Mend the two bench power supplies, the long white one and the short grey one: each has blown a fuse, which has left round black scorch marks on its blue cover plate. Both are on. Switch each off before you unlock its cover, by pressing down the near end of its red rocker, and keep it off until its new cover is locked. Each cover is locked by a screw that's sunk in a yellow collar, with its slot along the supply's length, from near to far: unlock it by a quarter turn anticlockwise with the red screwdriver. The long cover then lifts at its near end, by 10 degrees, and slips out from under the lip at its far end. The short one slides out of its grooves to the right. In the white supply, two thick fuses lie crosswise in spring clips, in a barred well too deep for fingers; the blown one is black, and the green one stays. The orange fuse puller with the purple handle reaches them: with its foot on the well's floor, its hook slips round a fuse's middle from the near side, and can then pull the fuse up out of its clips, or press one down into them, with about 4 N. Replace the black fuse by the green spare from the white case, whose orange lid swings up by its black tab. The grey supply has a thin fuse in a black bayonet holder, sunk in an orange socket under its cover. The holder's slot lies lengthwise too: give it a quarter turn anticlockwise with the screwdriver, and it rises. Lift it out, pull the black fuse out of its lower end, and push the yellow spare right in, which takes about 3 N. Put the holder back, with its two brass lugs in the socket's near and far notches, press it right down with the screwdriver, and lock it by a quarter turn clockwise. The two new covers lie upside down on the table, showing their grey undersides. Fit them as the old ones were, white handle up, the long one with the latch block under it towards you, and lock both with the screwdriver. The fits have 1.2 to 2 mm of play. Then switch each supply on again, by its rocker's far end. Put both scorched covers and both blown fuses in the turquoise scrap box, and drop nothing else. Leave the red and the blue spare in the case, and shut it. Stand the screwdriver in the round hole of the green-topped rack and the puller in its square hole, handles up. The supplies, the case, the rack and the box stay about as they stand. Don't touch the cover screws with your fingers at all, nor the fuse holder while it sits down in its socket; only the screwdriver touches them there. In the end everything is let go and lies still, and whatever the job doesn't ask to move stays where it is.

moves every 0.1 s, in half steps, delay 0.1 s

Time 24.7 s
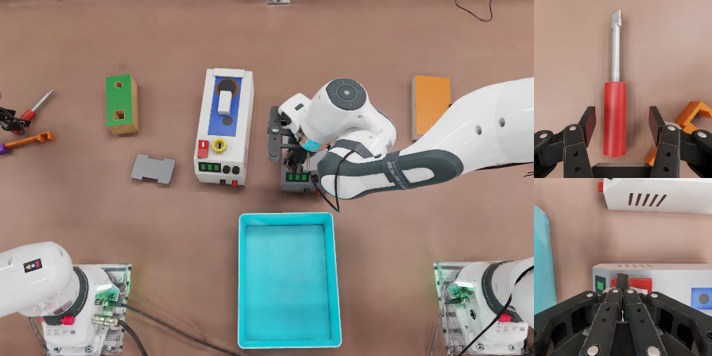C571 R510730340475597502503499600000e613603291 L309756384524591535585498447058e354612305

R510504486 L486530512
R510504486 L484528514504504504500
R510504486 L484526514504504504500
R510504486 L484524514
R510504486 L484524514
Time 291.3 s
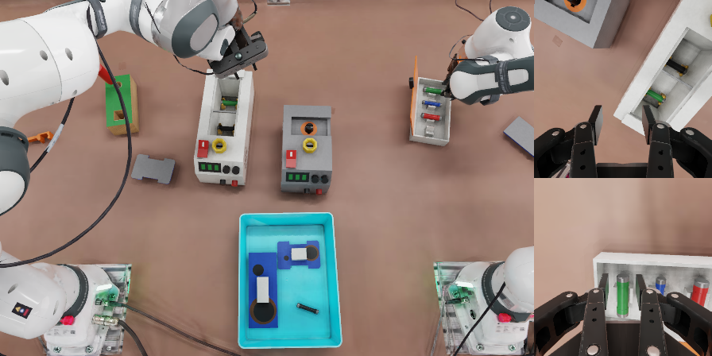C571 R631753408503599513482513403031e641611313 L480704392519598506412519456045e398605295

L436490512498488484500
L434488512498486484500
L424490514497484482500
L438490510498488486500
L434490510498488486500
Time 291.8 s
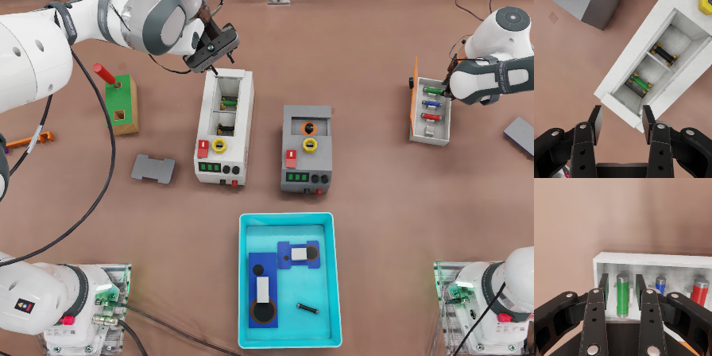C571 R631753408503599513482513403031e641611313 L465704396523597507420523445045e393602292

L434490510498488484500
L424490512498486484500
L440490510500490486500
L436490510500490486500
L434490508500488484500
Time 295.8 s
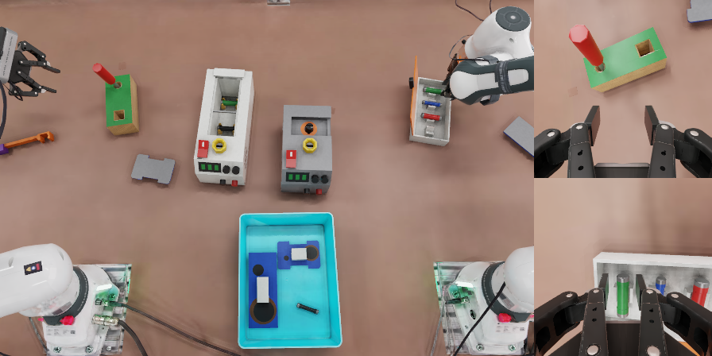C571 R631753408503599513482513403031e641611313 L351720392553584514487524404050e363601291

L440512504500490484500
L430516498501488482500
L444510502502492484500
L440512500503492482500
L438514496501490482500
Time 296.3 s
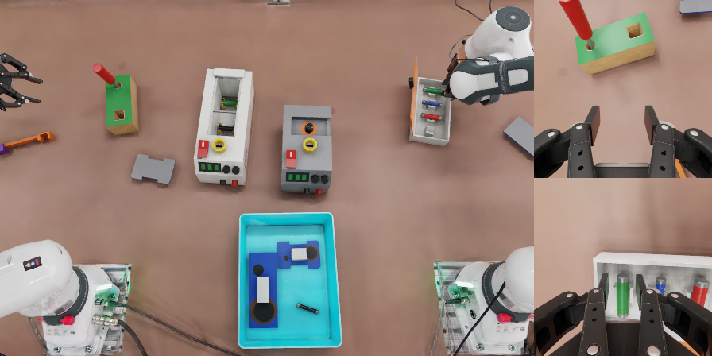C571 R631753408503599513482513403031e641611313 L340723387556582514495520402050e359603293

L428518492501488482500
L442512500502492484500e451526517
L440514498502492484500e448526514
L438516494502492484500
L430520484500490484500
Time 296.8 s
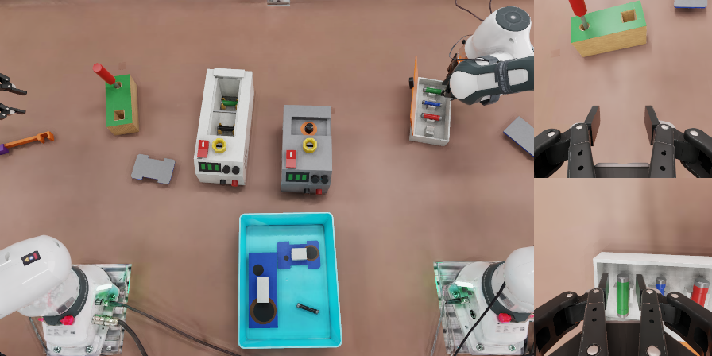C571 R631753408503599513482513403031e641611313 L328728380561578516506515401050e352606295

L442516490502494486500
L440518488500494486500
L434518486500492486500
L425522480498492486500
L436518486500494488500
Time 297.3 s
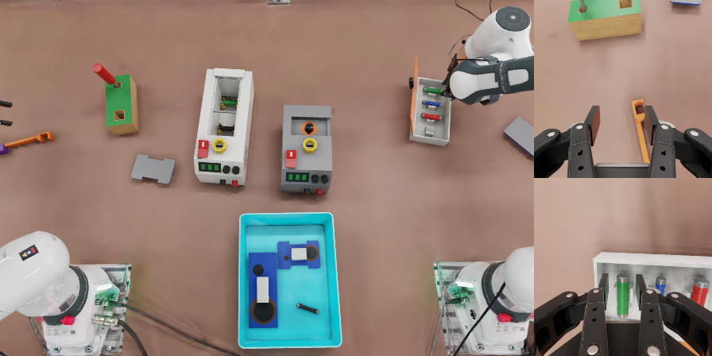C571 R631753408503599513482513403031e641611313 L318731374564575517514511402050e345609295

L434520484500492488500e440538504
L430522482498492488500e436540502
L425524474498492486500
L436516482498494488500
L434522484496492488500
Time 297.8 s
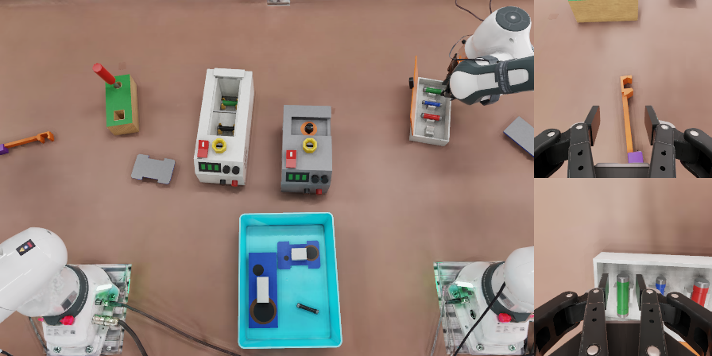C571 R631753408503599513482513403031e641611313 L305736365567571520523506403050e336614295

L432528484496492488500
L430530482494492486500
L442524486496494488500
L454534495498498492500e446548498
L468538501500500494500e452544499
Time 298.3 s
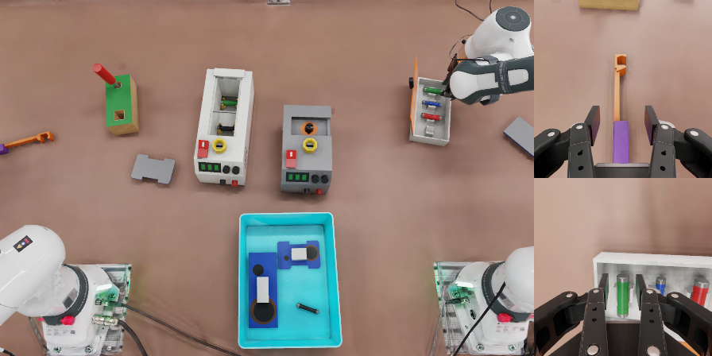C571 R631753408503599513482513403031e641611313 L295742359570568521529501404050e329620296

L476538509
L478534513502498496500
L478532513
L480522515
L483518518
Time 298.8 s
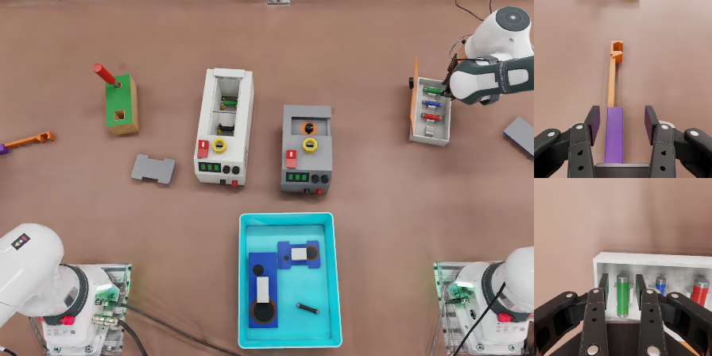C571 R631753408503599513482513403031e641611313 L293748358571567521529498404050e324624296

L483518520e472524489
L485520520e470524487
L485522518
L486522516506500498500
L484516516
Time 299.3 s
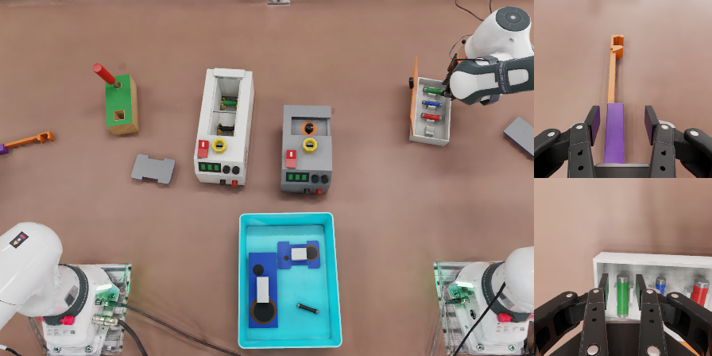C571 R631753408503599513482513403031e641611313 L293751358571567521530498405050e322626295

L485512518
L485506520
L485504518
L485502518
L488504516
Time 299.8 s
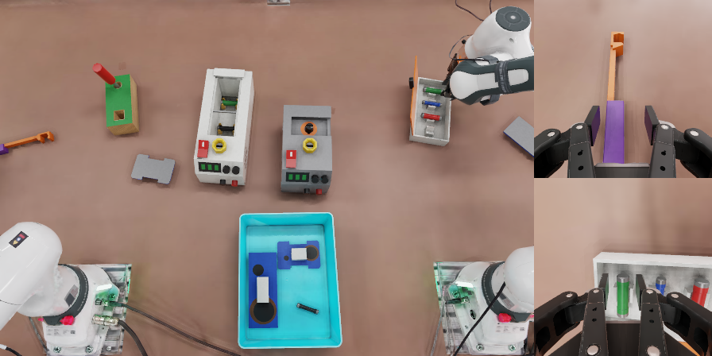C571 R631753408503599513482513403031e641611313 L293752358571567521530498405050e321628295

L488504514
L492504510
L496504504
hold
hold
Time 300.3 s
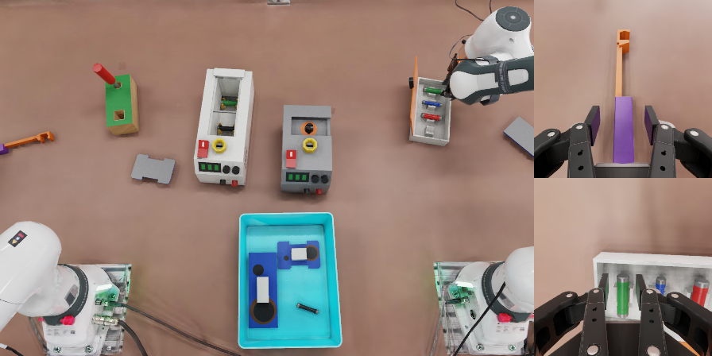C571 R631753408503599513482513403031e641611313 L291753360571566522530500405050e319629295

L504496498
L502496498
L502496498
L502496498
L502496498
L502496498
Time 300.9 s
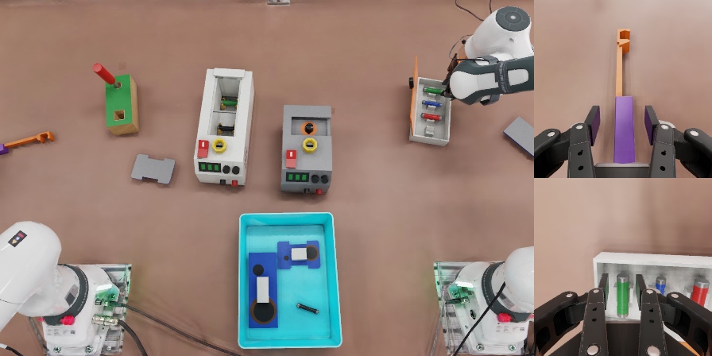C571 R631753408503599513482513403031e641611313 L291753360572566522529501404050e319629295

L502496498
L502496498
L502496498
L502496498
L502496498
L502496498
L502496498
L502496498
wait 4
L502502498
L502512496
L502522496
L500530498
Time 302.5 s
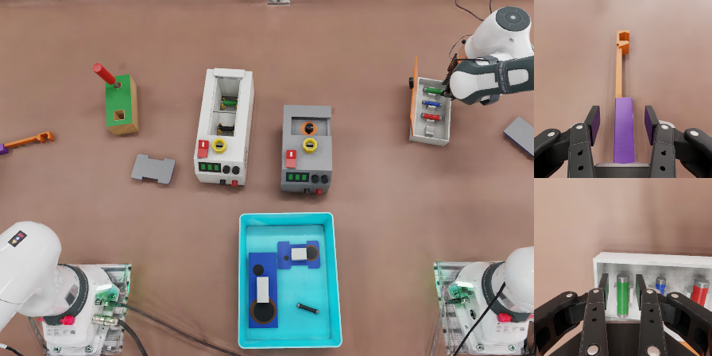C571 R631753408503599513482513403031e641611313 L292752360572566522529500404050e319629295

L498534500
L496536504
L494540506e480524495
L492542508e478526493
L492538510
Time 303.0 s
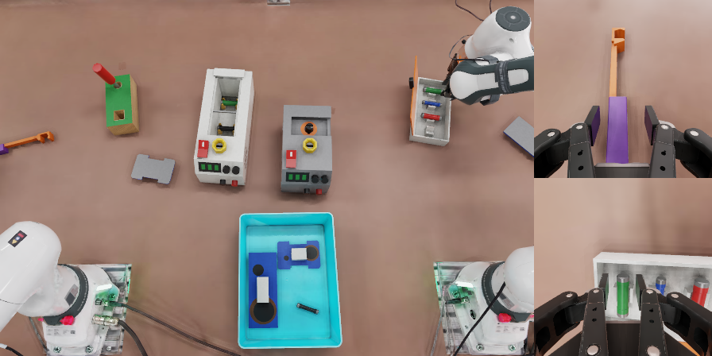C571 R631753408503599513482513403031e641611313 L293755358572566521528500404050e319630295

L492532512
L490528512
L490528512
L490526514
L490526514e478520487
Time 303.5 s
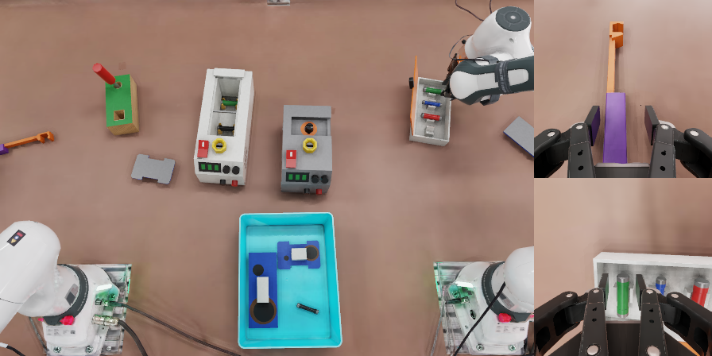C571 R631753408503599513482513403031e641611313 L293757358572566521528499404050e317631294

L490524514e478520487
L490520514
L488518514
L488518514
L492516512
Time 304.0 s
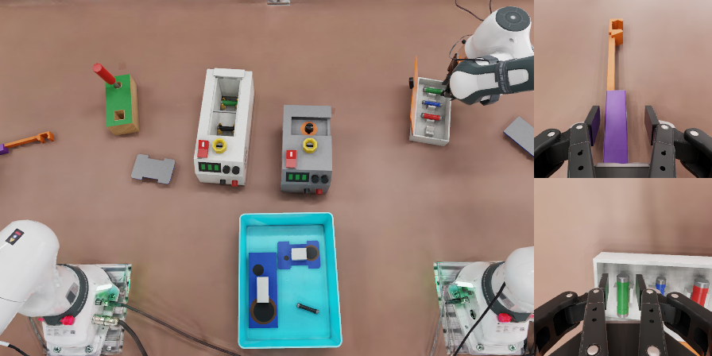C571 R631753408503599513482513403031e641611313 L292759359572566521528501404050e316632293

L494512512498496500460
L494506508498498500460
L494502504500500500460
L496498502500500500468
L498498498500500500476
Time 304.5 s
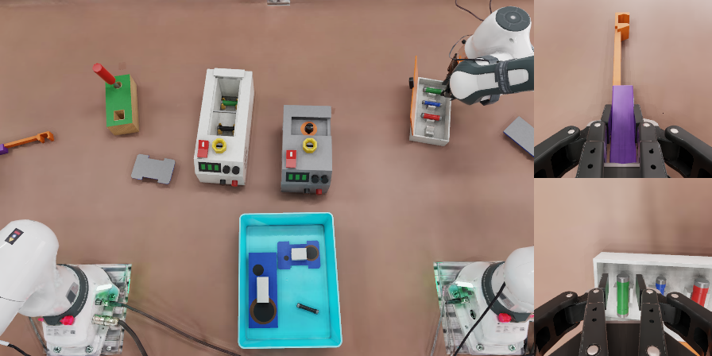C571 R631753408503599513482513403031e641611313 L291760360571566522529500404024e315634293

L502498498500500500477
L502498498500500500477
L502498498
L502498498
L502498498
L502498498
L502498498
L502498498
L502498498
L502498498
L502498498
L502498498
L502498498
L502498498
L502498498
L502498498
L502498498
L502498498
L502498498
L502498498
L502498498
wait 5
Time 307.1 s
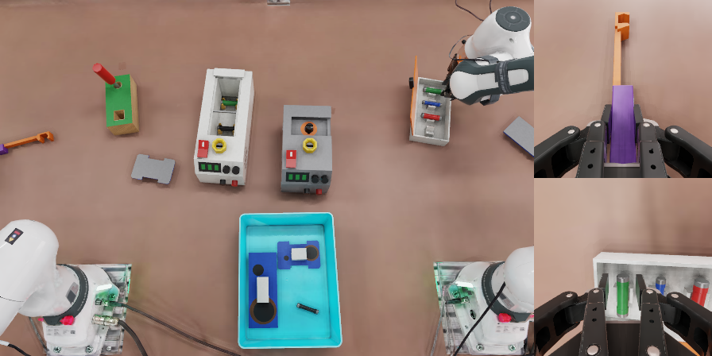C571 R631753408503599513482513403031e641611313 L292760360571566522529500404024e315633293

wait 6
R500502500
R500504500
R500508500
R500510500
R500512502
R500514504
R500516506
R502518506
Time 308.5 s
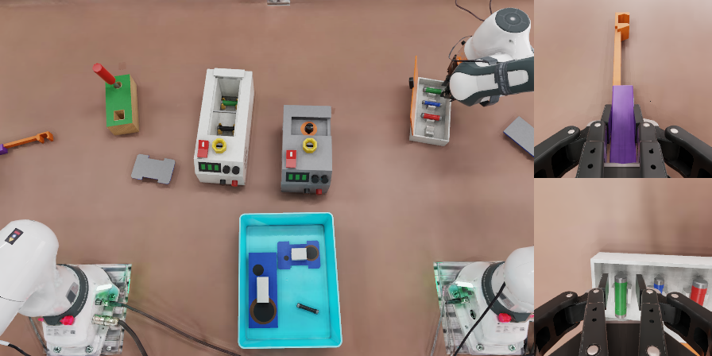C571 R631754407503599513482513402031e641612313 L291760360571567522530500404024e315633293

R502518506
R502518508
R502518508
R504518508
R504518510
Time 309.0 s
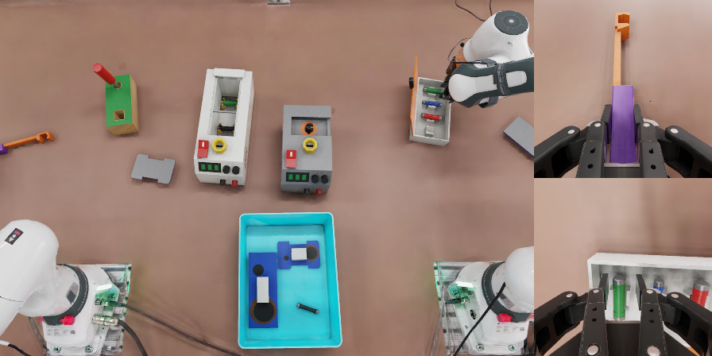C571 R631755407502599513482513402031e641612314 L291760360571567522530500404024e315633293

R504518510
R502518510
R502518512
R502518512
R502518514
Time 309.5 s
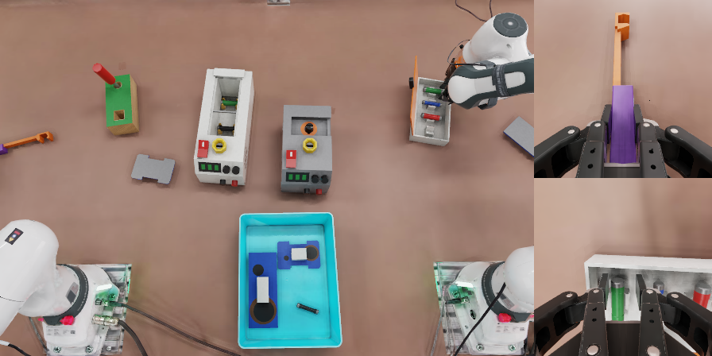C571 R631757407502599513482513403031e642613315 L291760360571567522529500404024e315633293

R504516514
R502516514
R502512514
R502510516
R502510514
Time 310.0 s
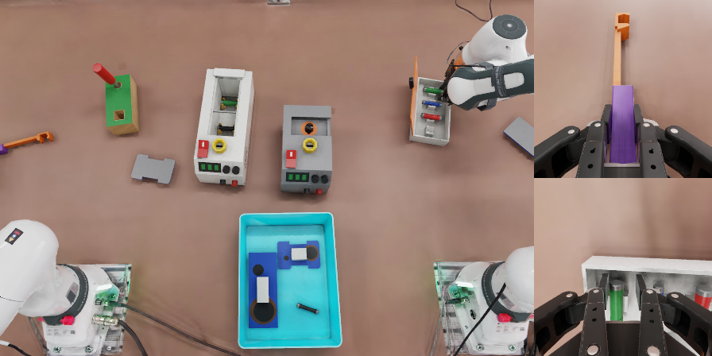C571 R631758406502599513482513403031e642614316 L291760360571567522529500404024e315633293

R502510514
R502508514
R502508512
R502504510
R502502504
hold
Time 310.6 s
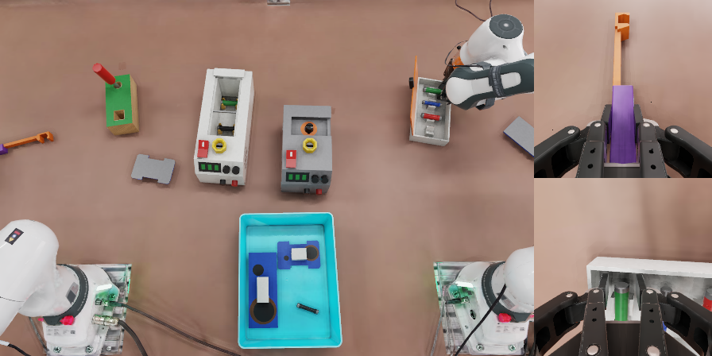C571 R631760408503599513483513402031e641615317 L291760360571567522529500404024e315633293

hold
R500496498
R500496498
R500496498
R500496498
R500496498
R500496496
R500496496
R500496496
R500496496
R500496496
R500496496
R500496496
R500496496
R500496496
R500496496
R500496496
R500496496
R500498496
hold
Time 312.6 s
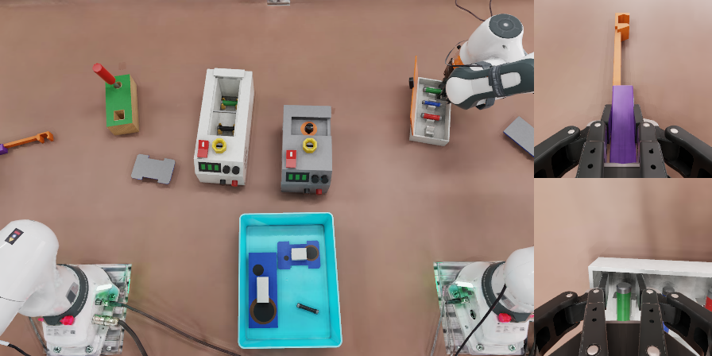C571 R631760409503599513482514403031e641615317 L291760360571567522530500404024e315633293

hold
hold
R498502496
R498502498
hold
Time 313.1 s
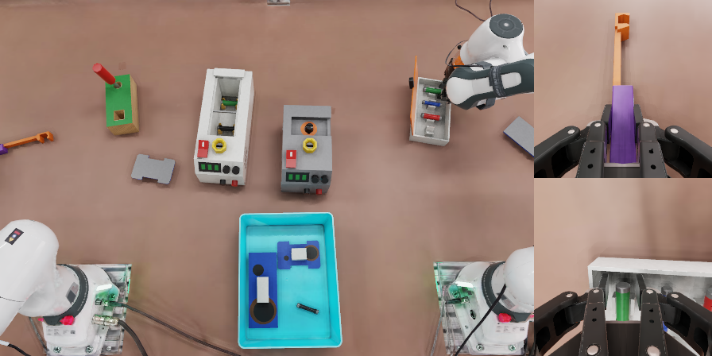C571 R631759408503599513482514403031e641615317 L291760360571567522530500404024e315633293

hold
hold
R500500500500500502468
R500500500500500502468
R500500500500500502471
R500500500500500502483
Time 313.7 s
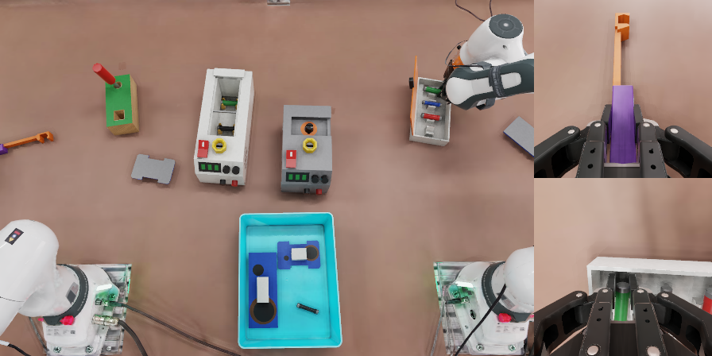C571 R631759408503599513482513403016e641615317 L291760360571567522530500404024e315633293

R502500500500500502483
R502500500500500502483
hold
hold
hold
hold
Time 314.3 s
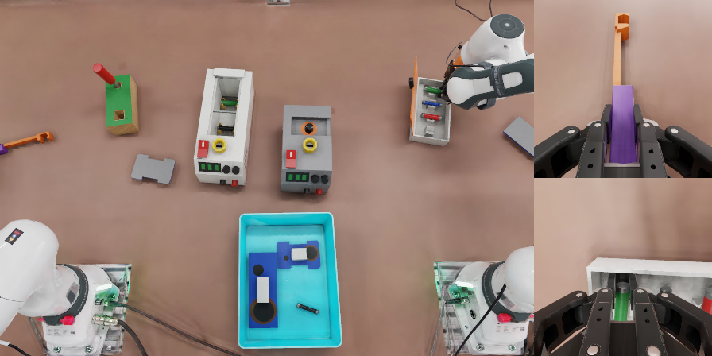C571 R632759408502599513482513403016e642615317 L291760360571567522530500404024e315633293

hold
hold
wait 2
R498496500 L500486500
R498490500 L500472500
R498478500 L500442500
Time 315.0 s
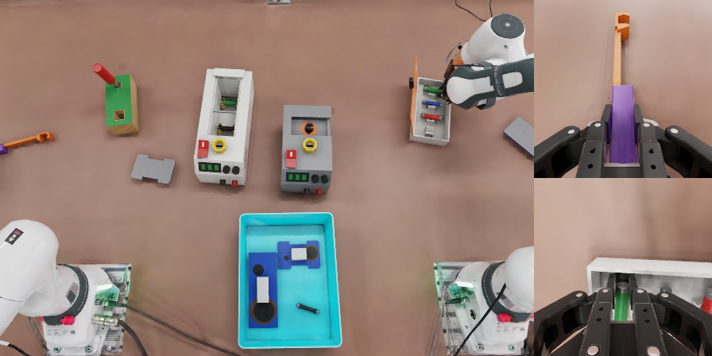C571 R631759408502599513482513402016e642614316 L291760360571567522530501404024e316632292

R500468498 L502414498
R500450496 L510390498496500498490
R502434494 L518376499494498498490
R502408494 L544376507482488495490e555420472
R502390494 L572382518472480493490e567416478
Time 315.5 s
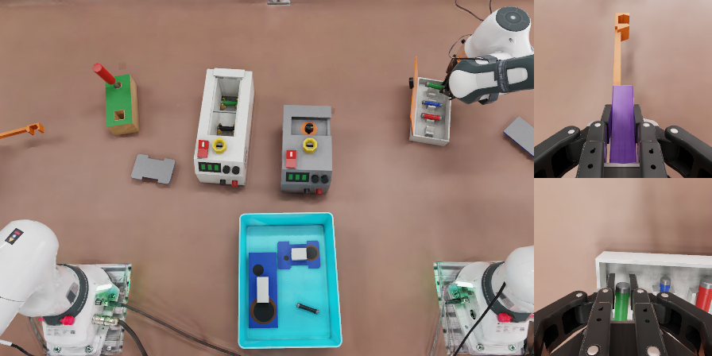C571 R631751409501599513482513403016e642611312 L290745363571567523530501405024e320626291

R504376494 L599394529462472491490
R504372494 L615402535458468489490
R506370488 L619408535456468491490
R506370486 L617412535456466491490
R511368474 L611416535454464493490
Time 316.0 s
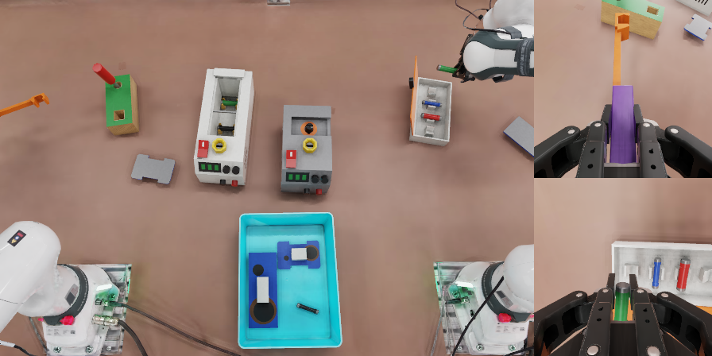C571 R631728408502599513482513402016e640602298 L307728372571568520546477414024e332615290

R515366466 L607418533454464493490
R519378461 L597428527460466495490
R519390459 L587436523464470497490
R519402459 L580444516468472497490
R517422464 L578446512468472497490
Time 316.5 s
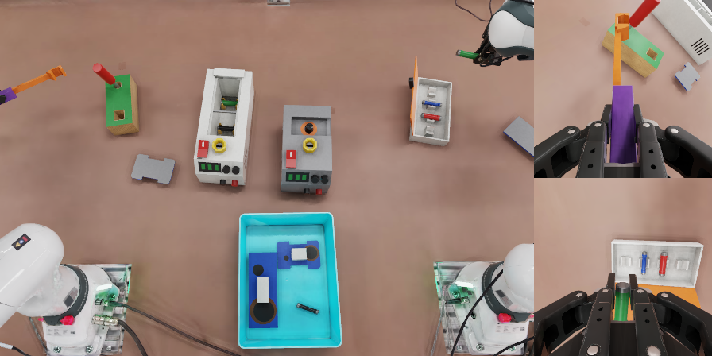C571 R633707402502599513483513402016e638597284 L323716381571569517557458430024e342608290

R515434472 L580448512468472497490
R513448480 L576452510468472497490
R510466490 L580452510468472497490
R508482496 L582452510468472499490
R508490502 L580454508470474499490
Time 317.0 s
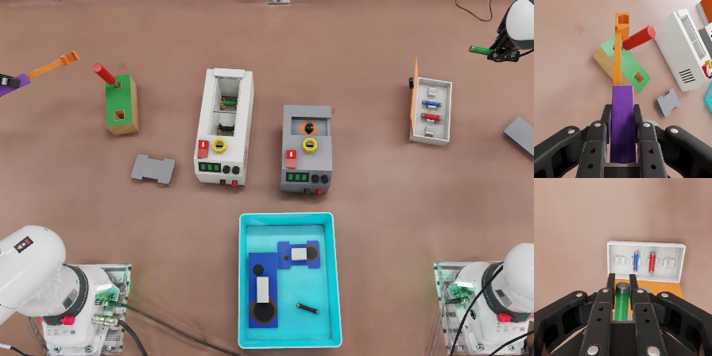C571 R635697397502599513483513402016e637594275 L338706386571569514565443451024e350603288

R506494504 L582456506470474499490
R506494506 L586456505470472499490
R506492506 L580458502472472499490
R506492506 L584460500470472501490
R506492506 L586460497470472501490
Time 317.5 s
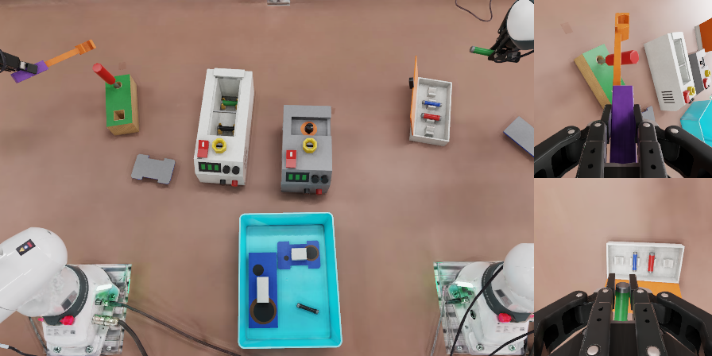C571 R635697397502599512483513402016e636594274 L352700390571569512569435469024e357600286

R504494506 L584462496470474501490
R500496506 L586462495470474501490
R498496506 L588464495470472501490
R498498506 L586466493472472501490
R498500504 L588468491472472501490
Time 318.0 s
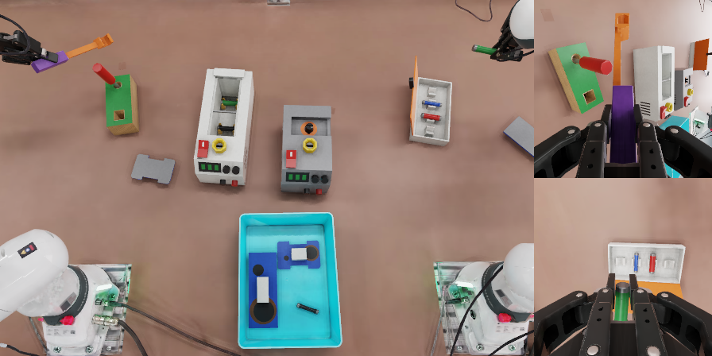C571 R636696397502599513482513403016e637594274 L370692392571570509571430493024e364597283

R498502502 L590468489470472501490
R498502502 L588470489470472503490
L588470487470472503490
L588470485470470503490
L584472484472472503490
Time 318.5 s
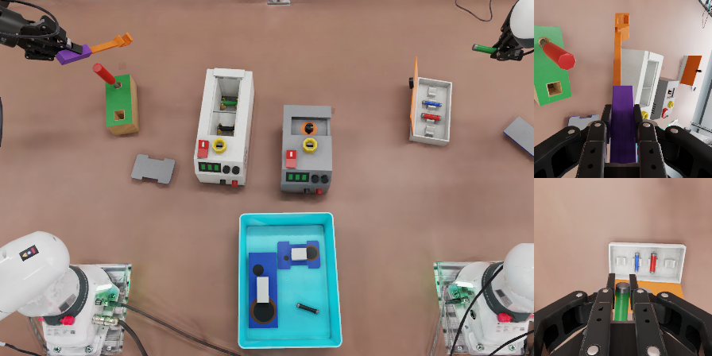C571 R636696397502599513482514403016e637594274 L388687393570571507569430517024e370596279

L585474482472472503490
L585474480470470503490
L577478480472472503490
L579478478472470503490
L581478476470470503490
